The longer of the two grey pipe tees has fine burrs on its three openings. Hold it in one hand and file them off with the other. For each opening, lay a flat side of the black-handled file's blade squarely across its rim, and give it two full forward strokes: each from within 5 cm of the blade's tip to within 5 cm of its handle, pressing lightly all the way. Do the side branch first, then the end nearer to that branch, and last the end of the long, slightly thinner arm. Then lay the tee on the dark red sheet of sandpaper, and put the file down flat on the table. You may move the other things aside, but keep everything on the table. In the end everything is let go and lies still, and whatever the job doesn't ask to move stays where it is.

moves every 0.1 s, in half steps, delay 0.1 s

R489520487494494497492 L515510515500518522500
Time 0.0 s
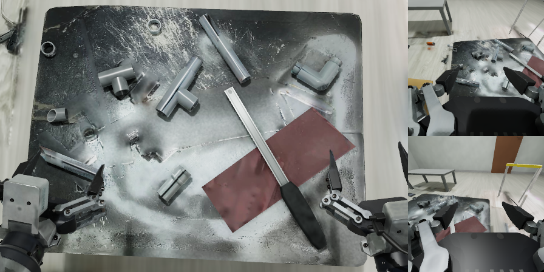C577 R550668287491525597600499509093e573645123 L450675284516561577598499480093e374632161

R478538472488488497492 L527518531500536544500
R464568453472476494481 L532520541501550558500e430424673
R453586440463466489485e584464507 L535524539500558564500e418352728
R455586438461462486477e594466524 L520524542502564572491e447304740
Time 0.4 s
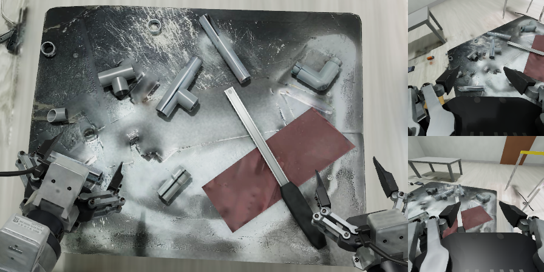C577 R544679280480539590597498522079e579642123 L456678289518566573585526455093e368626180

R452588435461460488484 L516530542501570580491e490272748
R462566452473472492487 L504534547504582591488e528238747
R475552466483484492494 L485538555507594605492e572198749
R484528480490492497500 L464538565512604616491e600190726
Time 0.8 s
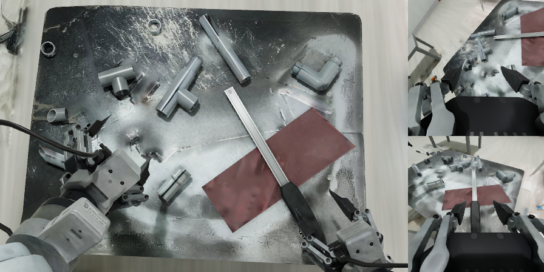C577 R535695267464561571589499546058e594637129 L472681292527571566553547429080e369600216

R494508495e523490514 L437538579515612624494e633184701
R500500502e525488512 L416534589519614626491e662192663
L407524598522610618493e682224623
L423512594519598598491e680292576
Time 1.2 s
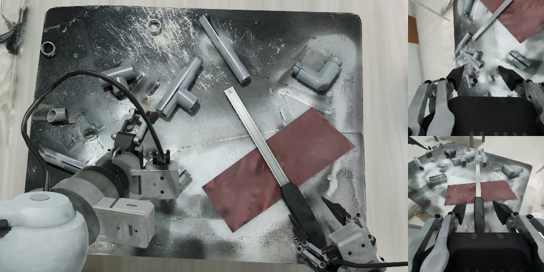C577 R535697266463563569588500547057e597636131 L475687297526580555478560423073e384571242

L471504574512576563494
L511520537504574547491
Re521488510 L516516542504576545493
Re525486512 L518514544504578541492
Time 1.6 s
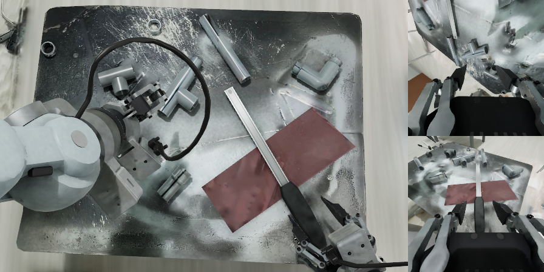C577 R535697266463562569588500547057e598636131 L472689310520586547415539465063e415544253

L522514546505578539495e561504517
L524518548505578537500e539522517
L534520547503580530500
Re523486512 L536518549504572526500
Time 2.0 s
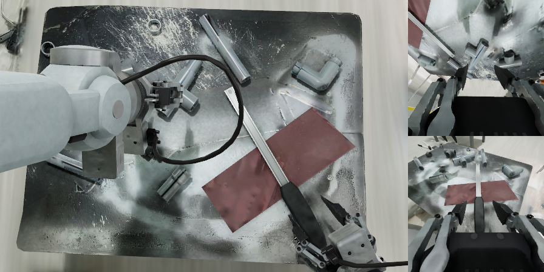C577 R535697266463562569588500547057e600635132 L479693318521591536404512524057e430544257

Re527484514 L530518551504562524500e528540521
L517510532501532512500e495532514
L509500517
L502498504
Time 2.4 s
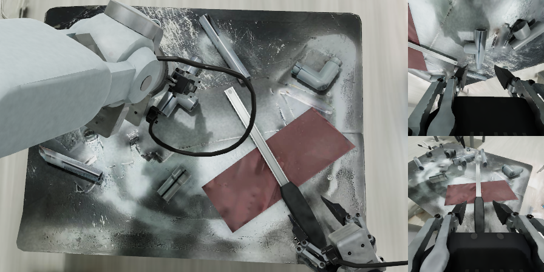C577 R535697266463562569588500547057e603633134 L486695325520593530417500556057e436549260

hold
hold
hold
hold
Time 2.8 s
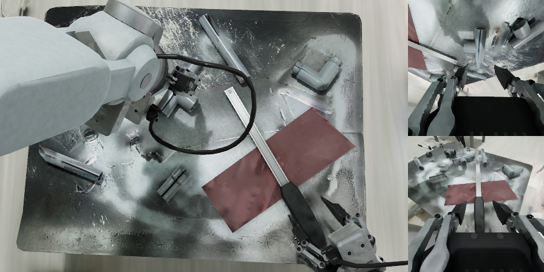C577 R535697266463562569588500547057e603633134 L486695325520593530417500555057e436550260

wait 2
R500524504 L504526502
R497546508 L507550507
R497562508 L509564507e478572520
R495562510 L507562513e466580519
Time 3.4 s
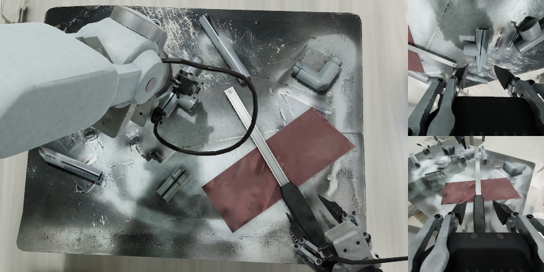C577 R534704268463562569588500547057e603635136 L487704326520593530417500556057e436557263

R497550508e500514520 L507548513
R498538504e505508516 L507532511
R500520502500498500460 L503514508502502500460e484526503
R500508500500498500460 L502504502502502500460e480516500
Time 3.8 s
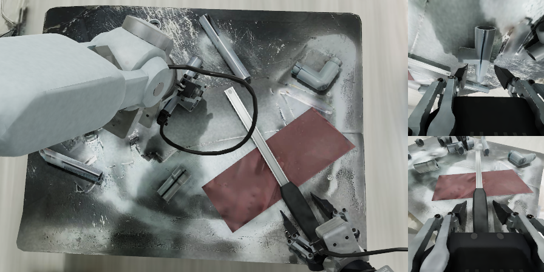C577 R533711269463562569588500547052e602638139 L488711327521593530417500556052e433566265

R500502500500500498460 L500500502500498500460
R500500500500500500472 L500500500500500500472
R500500498500500500473 L500500502500500500473
R500500498500500500473 L500500500500500500473
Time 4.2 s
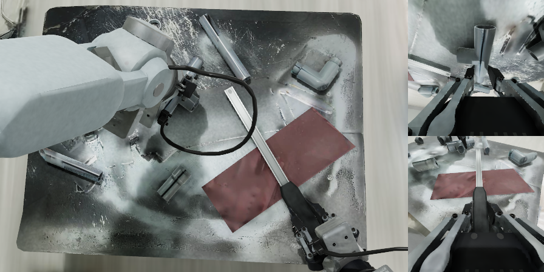C577 R533711269463562569588500547028e602638139 L488711327521593530417501556028e431567265

R500500500500500500473 L500500500500500500473
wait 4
R500476500 L500474500
R500450500 L500448500
R493410507506494503490 L501428506498492476490e418478479
R489386513510490505490 L504428504494484453490e374498469
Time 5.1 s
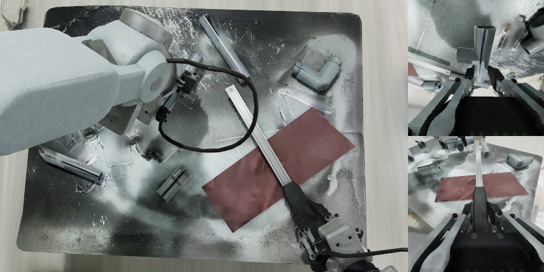C577 R533703269462562569588500548028e605635140 L490702328527592530416507554028e424565262

R477378528513484509490 L496442504491476441490
R466380539517480512490e544478544 L510450503492478433490
R463388553517480510490e541492562 L501460506490476431490
R459396557517480508490 L495464508490476433490
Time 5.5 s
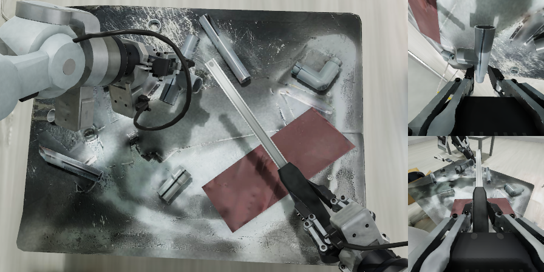C577 R528682275451553569582502558028e611632144 L490691329558576531420544540028e403569256

R466446547513486507490 L495462516490474433490
R473496534508492505490 L494462518490474433490
R486514517e506504527 L492462519492474433490
R493502507e513492517 L492462521492476433490e473592469
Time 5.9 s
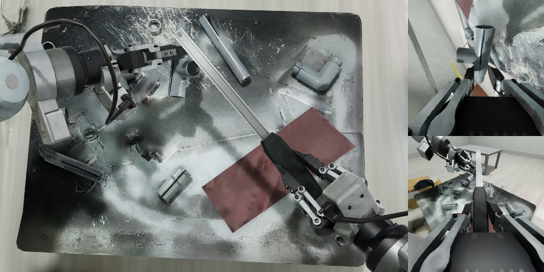C577 R522674283443546568576500564028e613635153 L490682331582541540448582523028e390584248

L492462523491478439490e486588475
L490460527491478443490
L494474518495488469490
L497498506499496494490
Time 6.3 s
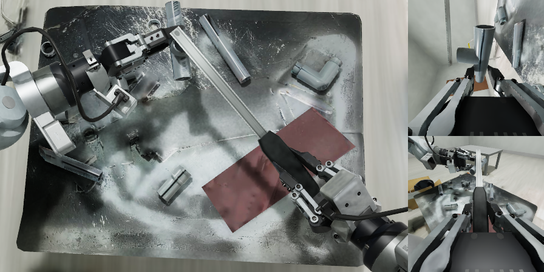C577 R522674283442546568576500565028e614634155 L488674336586508551483598512028e387599244

L500494504
hold
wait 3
R500512498500500498490
R500524498501502494490
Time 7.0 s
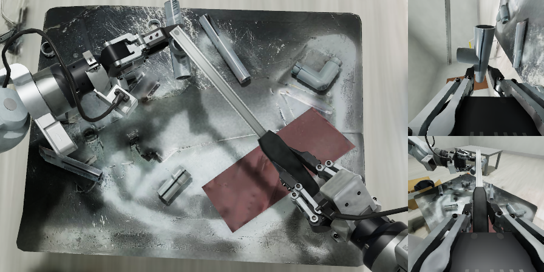C577 R521674283443546568576500565028e614634156 L488673336585507552485598512028e387600244

R498526502
R491520505
R486510517
R480502524e495516536
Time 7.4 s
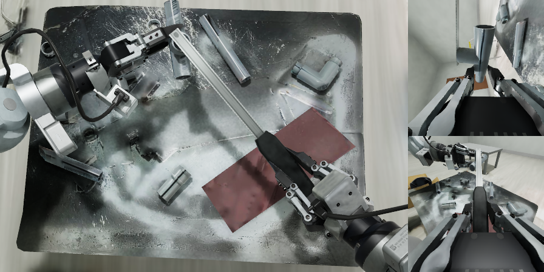C577 R520678285444547568577498564028e612637159 L488673336585507552485598512028e387600244

R466492539e489528553
R456488548
R449484556
R451484558
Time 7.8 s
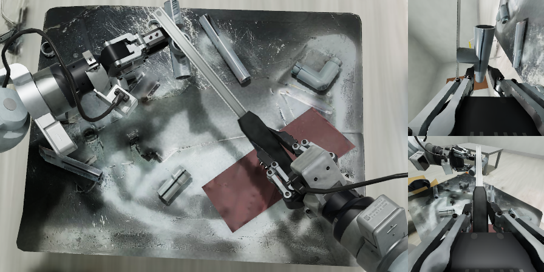C577 R513676293444547568577498564028e609642168 L488673336585507552485598512028e387600244

R451482558e475526580
R449482558e478518584
R451484554
R453486550
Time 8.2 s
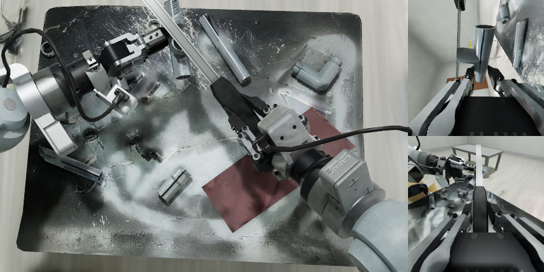C577 R503672305444547569577498564028e603648183 L488673336585507552485598512028e387600244

R466488539
R477492528e500490548
R493488509e523476532
R507480495
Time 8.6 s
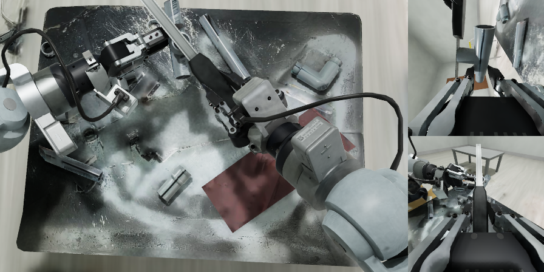C577 R497670312444547568577498564028e601649192 L488673336585507552485598512028e387600244

R520484474
R532492459498498500490e554458475
R554512435494500497490e578432453
R572520418497500494490
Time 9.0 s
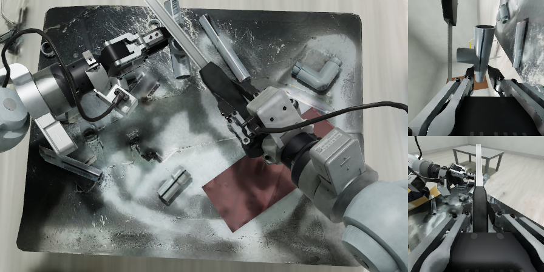C577 R503668306444548568577499564028e608642189 L488673336585507552485598512028e387600244

R573528406495498493490
R573528406493498493490
R557522425494500495490e561400449
R543518444e545412470
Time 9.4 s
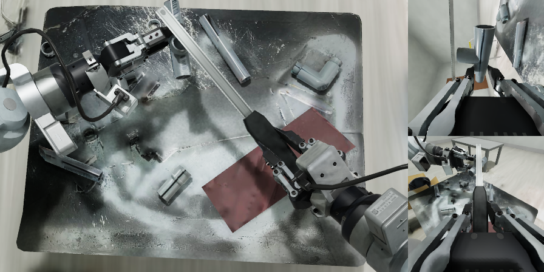C577 R518673289446552566577498564028e623626176 L488673336585507552485598512028e387600244

R521510468
R505506486
R498498498
hold
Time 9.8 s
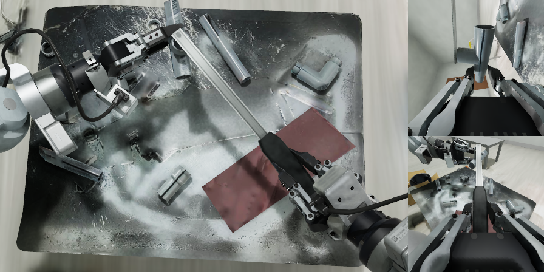C577 R522675283446553565577498564028e628616172 L488673336585507552485598512028e387600244

hold
hold
R498510502502498500490
R498520502504498502490
R498526504
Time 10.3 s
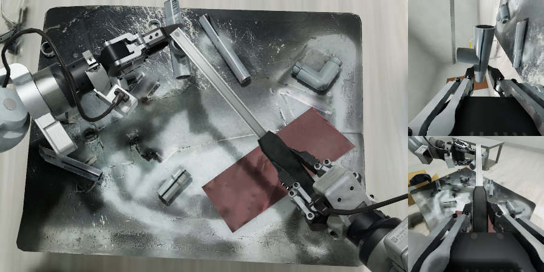C577 R522675283446552566576498565028e628616172 L488673336585507552485598512028e387600244

R495524506
R485510515
R480502524
R466492539
